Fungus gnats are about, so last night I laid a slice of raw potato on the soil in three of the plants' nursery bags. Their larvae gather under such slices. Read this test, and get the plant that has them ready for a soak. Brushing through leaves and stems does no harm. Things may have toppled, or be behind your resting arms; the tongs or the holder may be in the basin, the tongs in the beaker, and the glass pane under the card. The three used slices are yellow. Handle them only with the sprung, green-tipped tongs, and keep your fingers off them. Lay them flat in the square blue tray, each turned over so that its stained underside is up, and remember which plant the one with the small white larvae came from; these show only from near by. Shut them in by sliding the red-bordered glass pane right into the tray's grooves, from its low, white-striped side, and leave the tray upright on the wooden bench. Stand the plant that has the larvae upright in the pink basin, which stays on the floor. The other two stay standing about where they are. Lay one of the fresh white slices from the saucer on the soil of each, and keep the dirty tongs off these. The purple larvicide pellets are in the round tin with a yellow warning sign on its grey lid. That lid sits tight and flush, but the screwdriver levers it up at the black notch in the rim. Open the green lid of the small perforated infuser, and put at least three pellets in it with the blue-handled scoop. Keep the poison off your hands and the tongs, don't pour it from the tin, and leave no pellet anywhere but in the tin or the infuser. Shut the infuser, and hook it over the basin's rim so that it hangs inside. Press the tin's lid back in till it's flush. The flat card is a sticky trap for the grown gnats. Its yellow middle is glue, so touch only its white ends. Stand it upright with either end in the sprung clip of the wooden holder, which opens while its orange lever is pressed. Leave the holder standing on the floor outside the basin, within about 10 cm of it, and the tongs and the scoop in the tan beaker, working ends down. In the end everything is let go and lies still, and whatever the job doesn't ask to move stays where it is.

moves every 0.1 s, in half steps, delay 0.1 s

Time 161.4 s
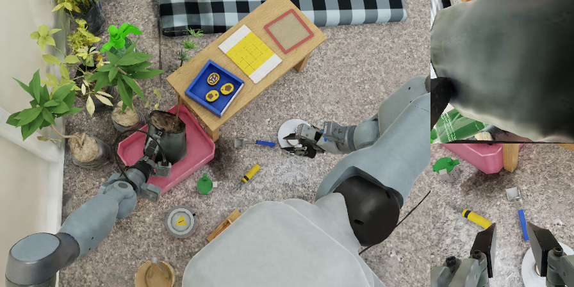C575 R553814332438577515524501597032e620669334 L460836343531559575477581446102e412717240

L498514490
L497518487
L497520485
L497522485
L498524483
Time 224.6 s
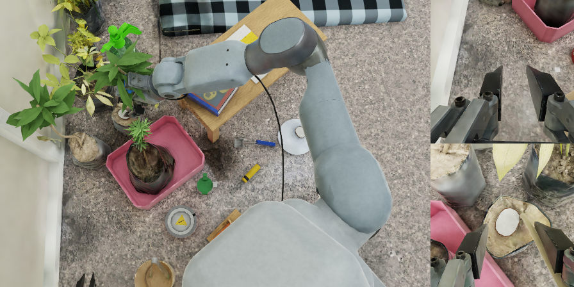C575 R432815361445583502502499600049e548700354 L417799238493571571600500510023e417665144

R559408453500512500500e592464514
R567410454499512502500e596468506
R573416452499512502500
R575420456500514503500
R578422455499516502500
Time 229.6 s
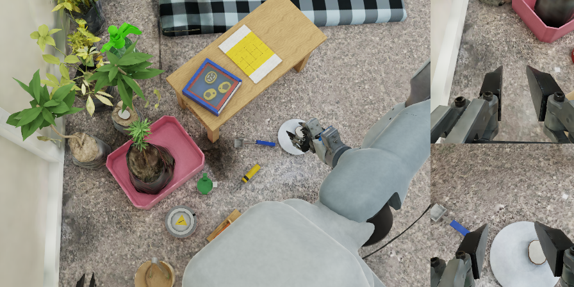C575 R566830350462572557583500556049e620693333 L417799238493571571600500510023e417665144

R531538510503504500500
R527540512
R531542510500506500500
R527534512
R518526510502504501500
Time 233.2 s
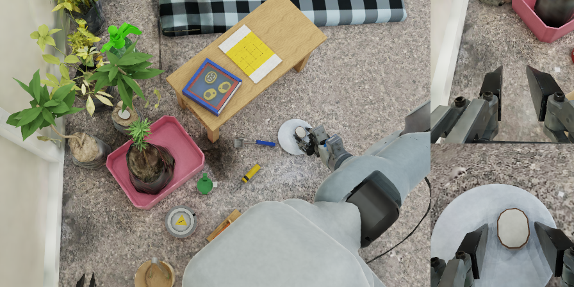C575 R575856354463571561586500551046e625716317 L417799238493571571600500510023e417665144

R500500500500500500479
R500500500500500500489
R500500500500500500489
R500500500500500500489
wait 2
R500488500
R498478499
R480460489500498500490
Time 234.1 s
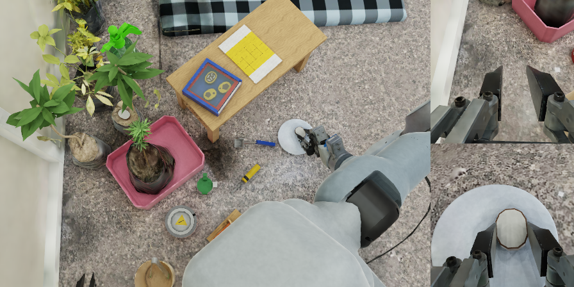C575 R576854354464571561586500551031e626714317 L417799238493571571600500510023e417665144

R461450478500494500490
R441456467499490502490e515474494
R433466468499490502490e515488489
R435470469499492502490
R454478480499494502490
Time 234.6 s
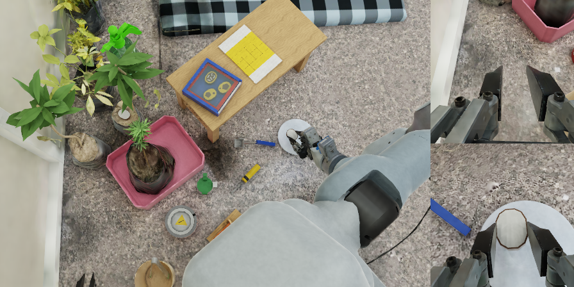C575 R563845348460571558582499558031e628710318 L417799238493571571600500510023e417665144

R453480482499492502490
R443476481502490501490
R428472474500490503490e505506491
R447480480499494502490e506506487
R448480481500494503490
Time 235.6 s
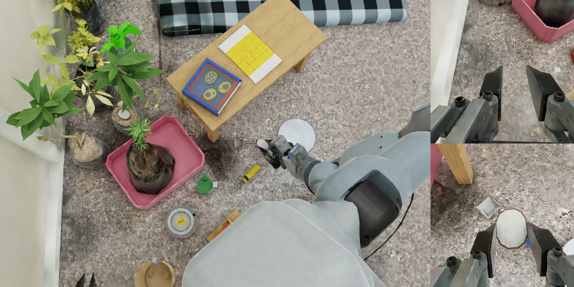C575 R538837338452571550572499570031e627712317 L417799238493571571600500510023e417665144

R423474478500490503490
R445480485500494503490
R445480488500492503490
R437482485500490500490
R422476482500488503490e492526491
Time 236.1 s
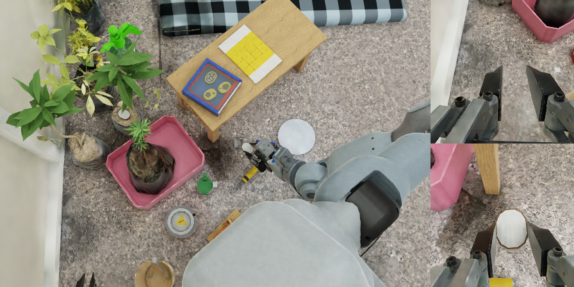C575 R525833334448571547566499575031e626715317 L417799238493571571600500510023e417665144

R445480488500492503490e496518489
R450482492500494503490
R439484486499490502490
R419476485500488503490
R445480494500492503490
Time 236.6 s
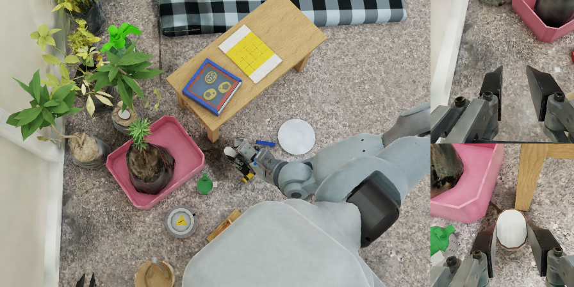C575 R509830330444572541558499581031e623722316 L417799238493571571600500510023e417665144

R447482495500494503490
R438486493500490500490
R419480488500488503490
R447482495500492503490e484524494
R448486494500492503490e482526493
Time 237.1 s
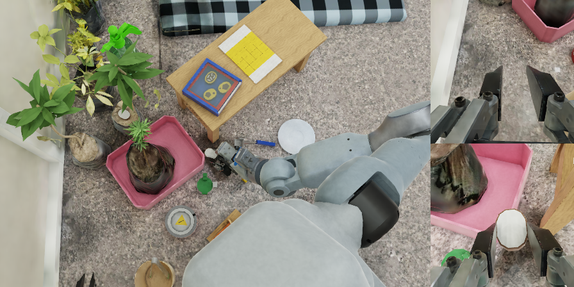C575 R496827328440571537553500585031e618728316 L417799238493571571600500510023e417665144

R440488494500492500490
R420484494500490503490
R449486502500494503490
R452490502502492501490
R440492497501488498490
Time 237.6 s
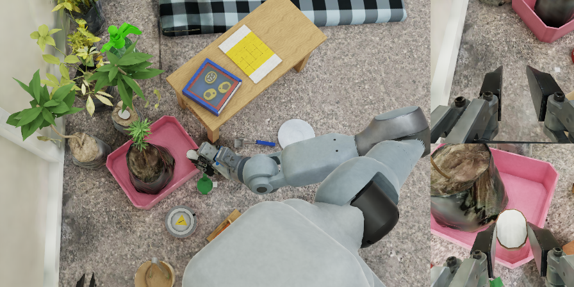C575 R483824326438571532546500589031e612734316 L417799238493571571600500510023e417665144

R419484498500488503490
R451488503500494503490
R453494503502494501490e473522498
R440496500501490498490e460528501
R419486504500488503490
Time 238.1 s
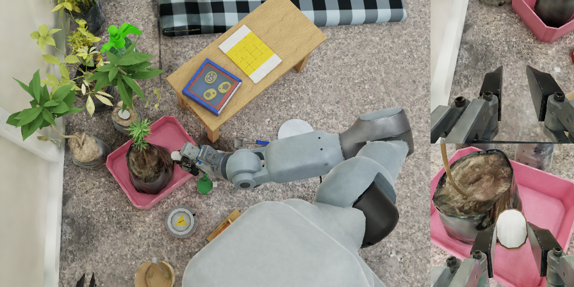C575 R467823324435572526537500593031e603741317 L417799238493571571600500510023e417665144

R450488511502494501490
R454494509502494501490
R439496502500490500490
R421492508502488501490
R451492509502492501490
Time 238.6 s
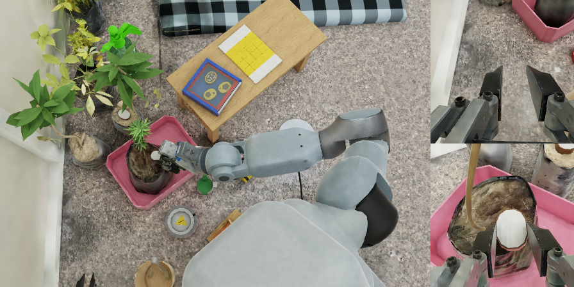C575 R454822325433571521531501595031e592745319 L417799238493571571600500510023e417665144

R454496509502492501490e457496527
R441500506501490498490e443496531
R421494510502488501490
R450494508502492501490
R454500512501494498490
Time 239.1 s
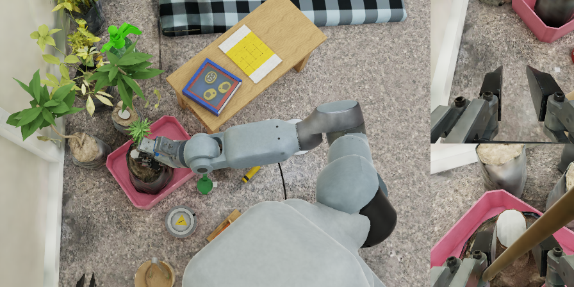C575 R439820326431570516522501597031e579746324 L417799238493571571600500510023e417665144

R441502509501490498490
R420494512502488501490e425486531
R452498515502494501490e449480531
R453500516503492500490
R441504511501490498490
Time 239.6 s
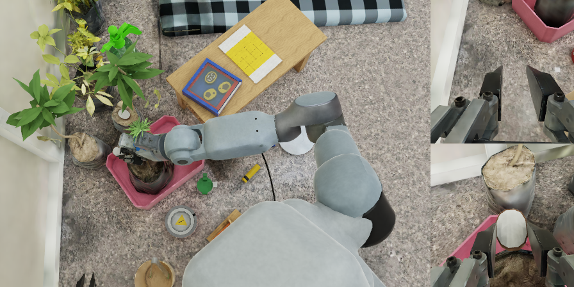C575 R425821327430571510514500599031e565744329 L417799238493571571600500510023e417665144

R424498517500488500490
R450498516502492501490
R455504523503494500490
R442508517501490498490e433478512
R427500520502490501490e420472512
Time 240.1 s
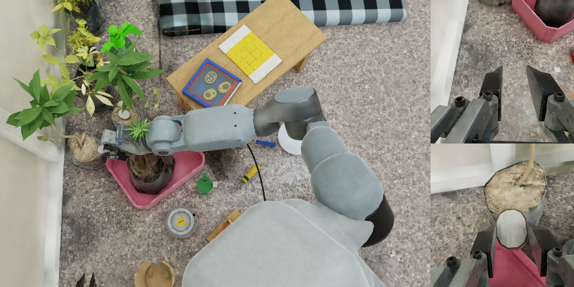C575 R410822329430571503505501600031e552742331 L417799238493571571600500510023e417665144

R450498523503494500490
R468512520501496498490
R470518514500496500490
R467516515503496500490
R473514514503496500490
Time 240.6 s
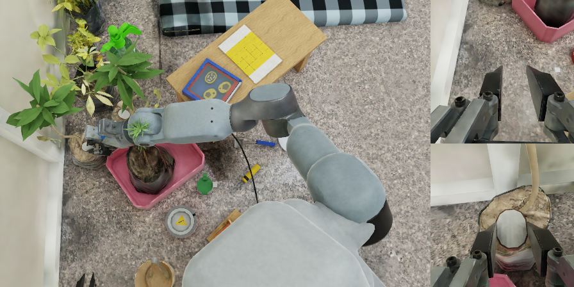C575 R400824333429571500500500600031e539738331 L417799238493571571600500510023e417665144

R484506510
R495510509
R499514504
R497514500e489494501
R498516499e489494501
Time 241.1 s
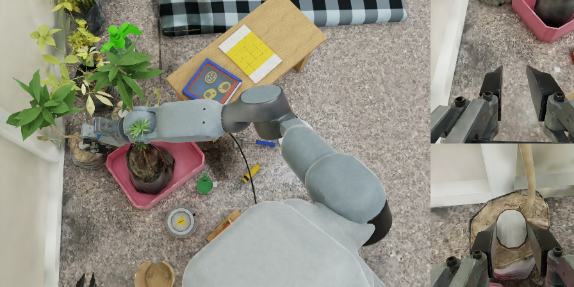C575 R397827334429571499499500600031e535738330 L417799238493571571600500510023e417665144

R497514503
R497510503
R499508502
R500504500
hold
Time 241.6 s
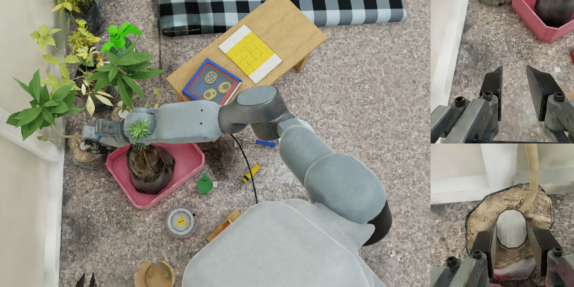C575 R397830334429571500499500600031e533738329 L417799238493571571600500510023e417665144

hold
hold
R498500499500498500515
R500500500500498500515
R499500502500500500512
hold
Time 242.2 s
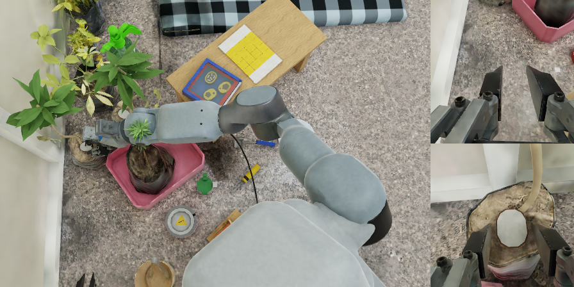C575 R397830334429571499499500600043e533738329 L417799238493571571600500510023e417665144

hold
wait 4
R503488500
R504476501
R514454496
R523440491500498500500
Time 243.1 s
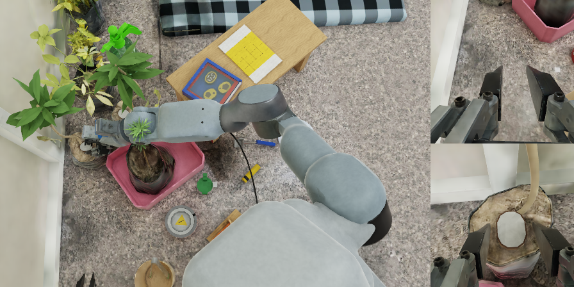C575 R398827334430571499499500600044e535737331 L417799238493571571600500510023e417665144

R540448471500492500500
R550464458500488500500
R550482458498490499500
R556494458500490497500
R561498457500488497500
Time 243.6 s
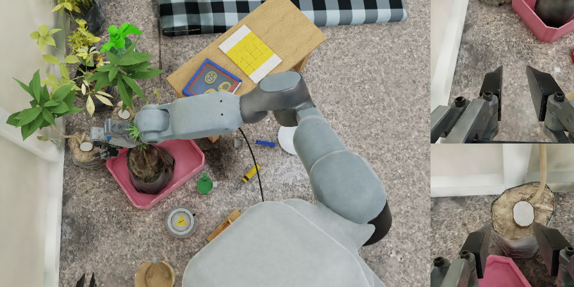C575 R408818328430571495493500600044e547734337 L417799238493571571600500510023e417665144

R566502458500488497500
R568502458500488497500e550478521
R571502458500486500500e550476521
R571502460501486498500
R546502476500492497500
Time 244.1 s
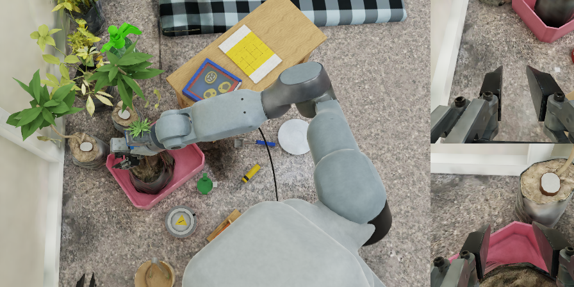C575 R424818319432572489483499599044e559730341 L417799238493571571600500510023e417665144

R546502473498490499500
R560504471500488500500
R578510471500488497500
R555508470500490497500
R554508475498490499500
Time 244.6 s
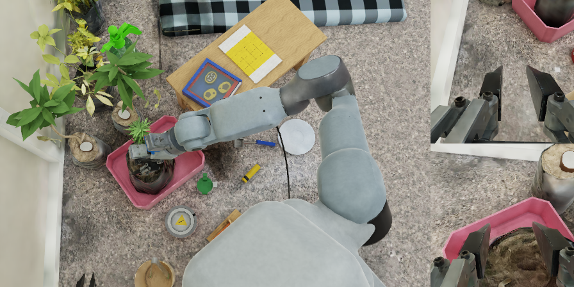C575 R439819313434573483474499597044e570726343 L417799238493571571600500510023e417665144

R564508475500488500500
R580514478500488497500
R556510476498492499500
R555510480498492499500
R565514481498488499500
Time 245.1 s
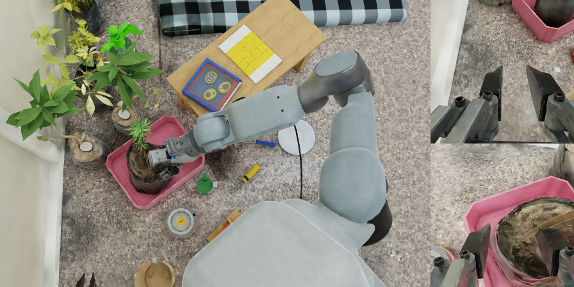C575 R452820309436573477466500594044e580722344 L417799238493571571600500510023e417665144

R581518484500486497500
R558514486500492497500
R557514487498492499500
R565516487499488502500
R582524492500488497500
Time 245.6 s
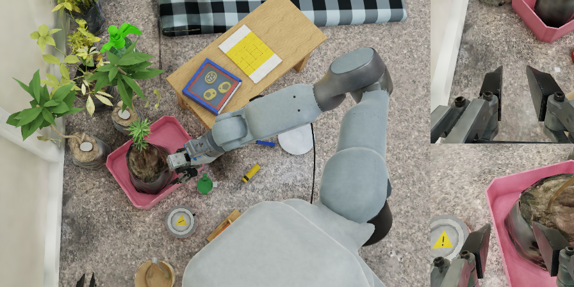C575 R465822306438573471458500591044e587718344 L417799238493571571600500510023e417665144

R559518491500492497500
R555516493500492500500e534496487
R565520494499490502500e538494485
R578528500498490499500
R577528504500490497500
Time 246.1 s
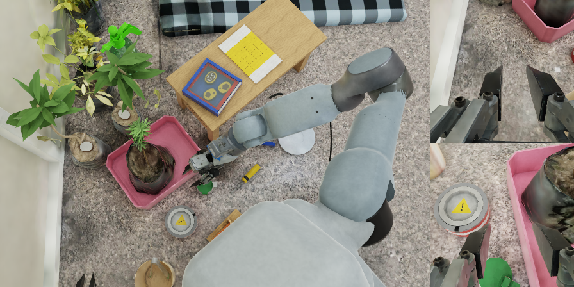C575 R481827305440572466450499586044e596715342 L417799238493571571600500510023e417665144

R579530505500488497500
R576530505498490499500
R575532510498490499500
R578534509500490497500
R578534512500490497500e526498485
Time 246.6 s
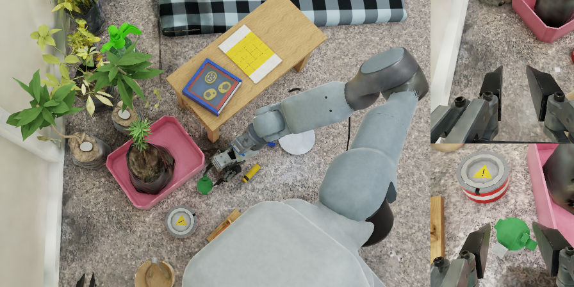C575 R498833306444572459441500581044e602712340 L417799238493571571600500510023e417665144

R578534512498490499500e526502485
R576534518500492500500
R574536520501492498500
R552524512500494497500
R546522510498494499500
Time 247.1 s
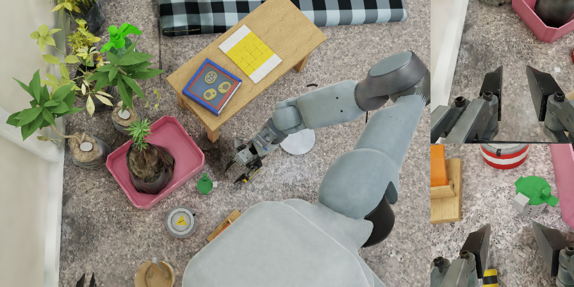C575 R514840310447571454434500575045e606712338 L417799238493571571600500510023e417665144

R542520512500494500500
R550526512500494497500
R539520506
R532518505500496500500
R524514502
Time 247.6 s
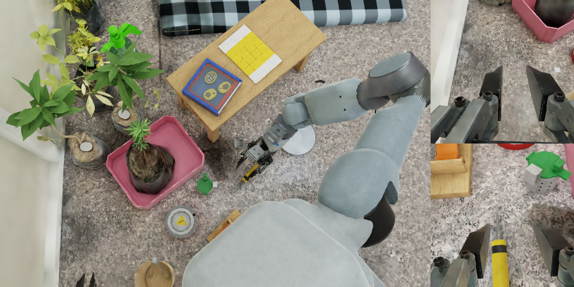C575 R523844313449571451431499572045e606712338 L417799238493571571600500510023e417665144

R522512502
R520510501498498499500
R520510501
R517510501501496498500
R518510500
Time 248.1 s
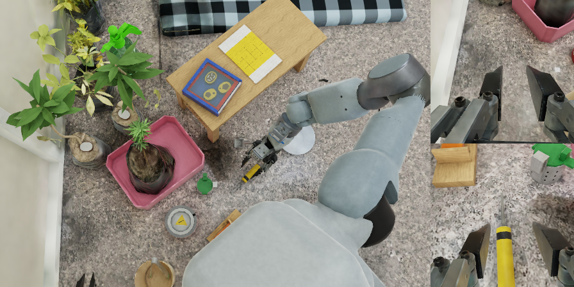C575 R527846314449571451430499571045e606713337 L417799238493571571600500510023e417665144

R513506497e508508491
R508504499e508508491
R504502498
R504502501
R506502499
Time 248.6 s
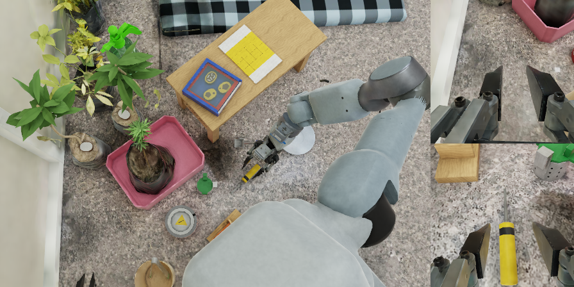C575 R528846314450571450429499570045e606714336 L417799238493571571600500510023e417665144

R506502499
R506502499
R504502501
hold
hold
hold
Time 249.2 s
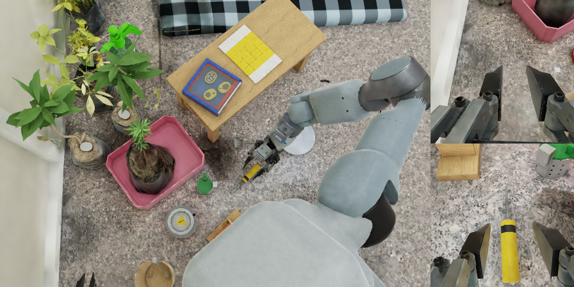C575 R529847314450571450429500570045e606714336 L417799238493571571600500510023e417665144

hold
R501508498499500502494
R501516498499500502494
R500530497498500499495
R497532497
R498530496
R503520497
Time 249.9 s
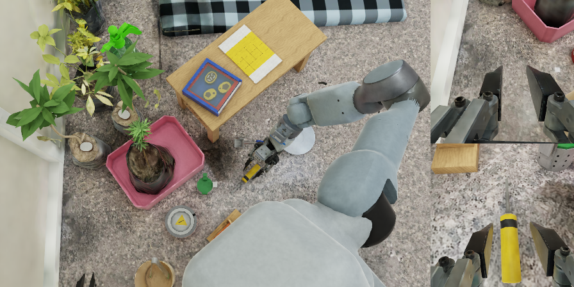C575 R529852314451571450429500570039e604718336 L417799238493571571600500510023e417665144

R500516497
R498516499
R498516496e499518489
R500516497e500518487
R498510499
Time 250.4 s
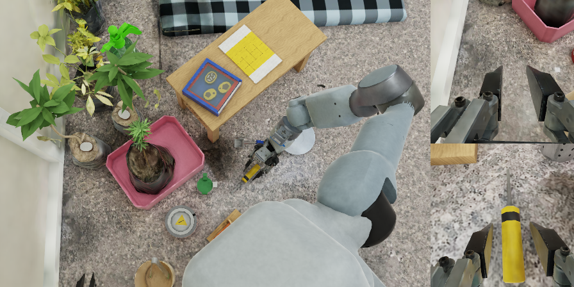C575 R529856314451571450429500570039e602721335 L417799238493571571600500510023e417665144

R496508499
R496510499
R497508497
R497502497
hold
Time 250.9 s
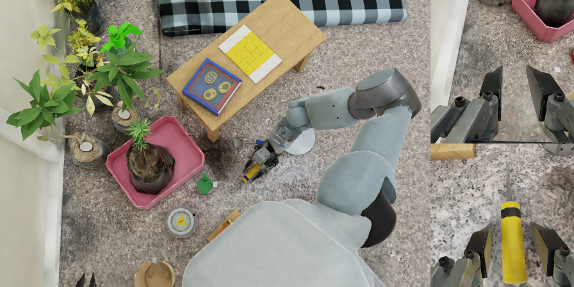C575 R529858314451571450429500570039e602724334 L417799238493571571600500510023e417665144

hold
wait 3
R498500499500500500469
R498500499500500500469
R498500499500500500478
R498500499500500500489
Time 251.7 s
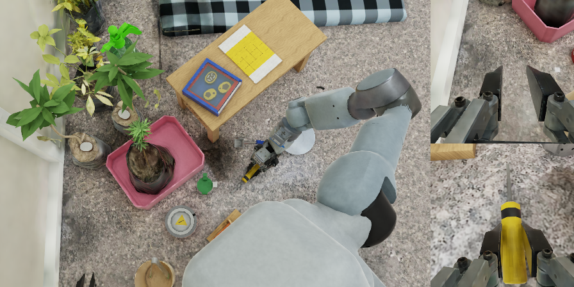C575 R529858314451571450429500570020e602723334 L417799238493571571600500510023e417665144

R500500500500500500489
R500500500500500500489
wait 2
R498490499
R498482499
R491460495505504494490
R482444488507506488490
R461428468510508485490
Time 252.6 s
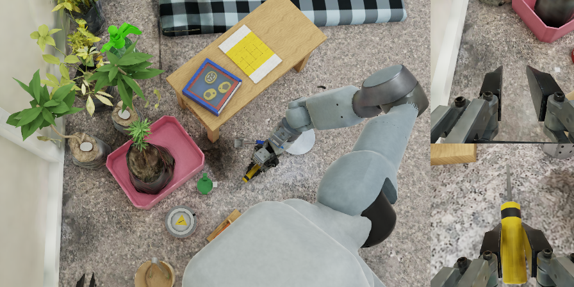C575 R529854313453574453431502572020e605719335 L417799238493571571600500510023e417665144

R449426458514510480490
R444428449514512480490
R442432447514512480490
R445442450515512479490
R446446453517514480490e488522498
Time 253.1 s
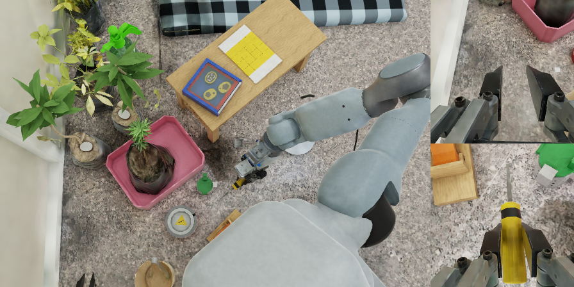C575 R520840305466589469440505580020e609710337 L417799238493571571600500510023e417665144

R443454450515514481490e474542497
R446460446515514481490
R448470450515514481490
R464480468519508480490e258424614
R489492494521504481490e311436575
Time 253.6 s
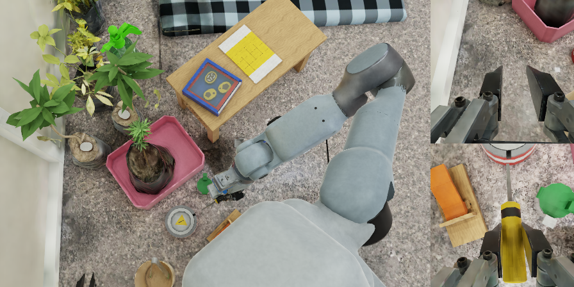C575 R505831291478596484455505589020e588712346 L417799238493571571600500510023e417665144

R498502506520502482490e360462538
R488508498510500490490
R486508491504500495490
R490510497e451492503
R490512497e445486504
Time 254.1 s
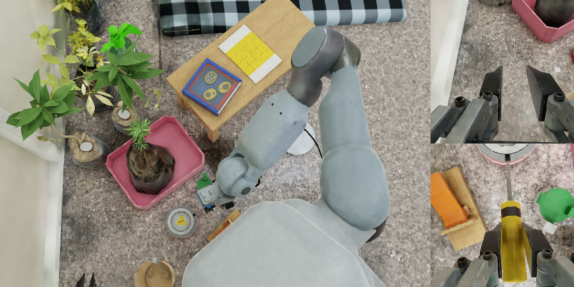C575 R503832290486599492456501590020e563707353 L417799238493571571600500510023e417665144

R487512503
R495508506
R496508502e462482502
R496510499e449478502
R496508507
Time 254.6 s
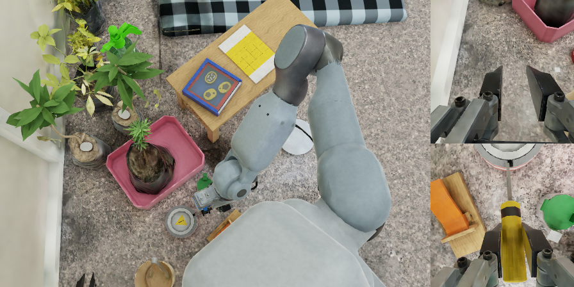C575 R501834288486599492456501590020e553704354 L417799238493571571600500510023e417665144

R501506508
R499506504e460480498
R497506500e447474498
R498506509
R501506508
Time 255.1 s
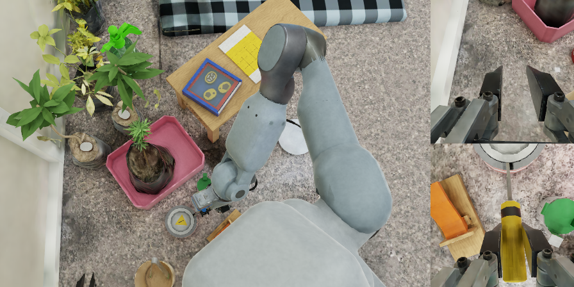C575 R500836288486599492456501590020e544700353 L417799238493571571600500510023e417665144

R499504504e465482495
R499504502e458478494
R499502507
R504502508
R501500506
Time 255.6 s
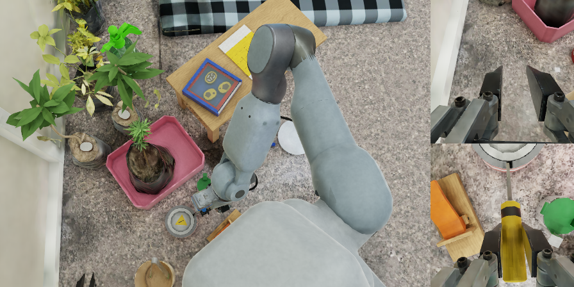C575 R500836289486599493456501590020e538697353 L417799238493571571600500510023e417665144

hold
hold
hold
hold
R500504500
R500506497
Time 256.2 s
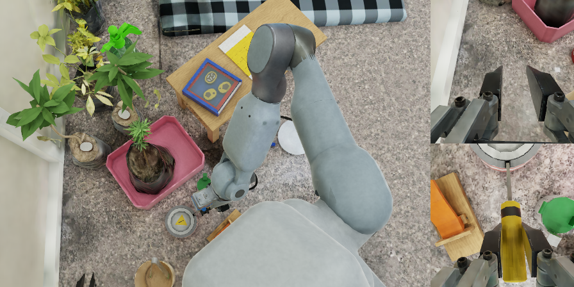C575 R500836289486599493456500590020e538697353 L417799238493571571600500510023e417665144

R501506496
R499506494e472494493
R498506496e468492492
R497506500
R499506502
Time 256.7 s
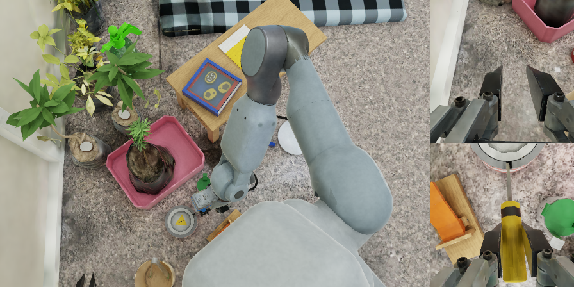C575 R500838288486599493456501590020e535697352 L417799238493571571600500510023e417665144

R498506499
R500506497
R500506497e484498494
R500504497e484498494
R501504498
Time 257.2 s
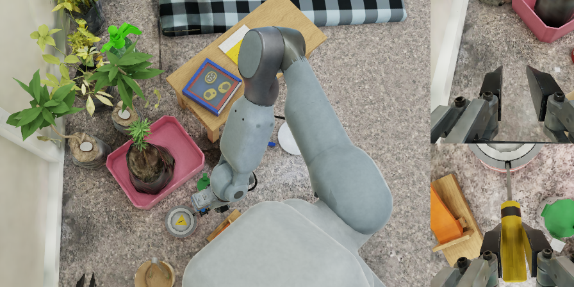C575 R500839289486599493456500590020e533697351 L417799238493571571600500510023e417665144

R498504499
R500504497
R501502498
R503502497
hold
hold
hold
R500500500
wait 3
R500500500
R498502499
R497504497
R497504497501498498490
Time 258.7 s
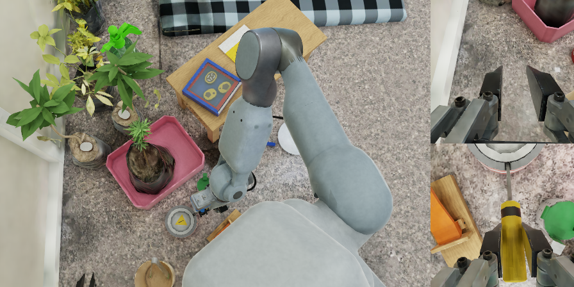C575 R499840289486599493456500590020e532697351 L417799238493571571600500510023e417665144

R500504497499498502490
R500506497498500506490
R504510501495502512490
R506512502492502516490
R512512505490502518490
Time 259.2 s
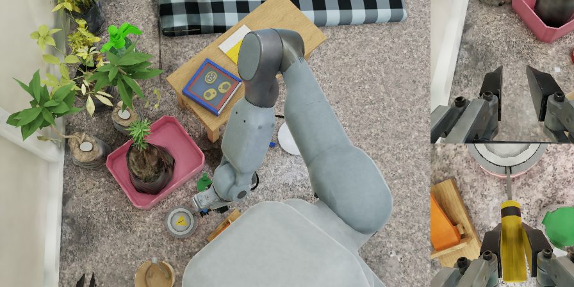C575 R498841288479597490455500589020e535699351 L417799238493571571600500510023e417665144

R509512505492500516490
R510514503492500516490
R507514504490502518490
R510514503490502518490
R507514504490500518490
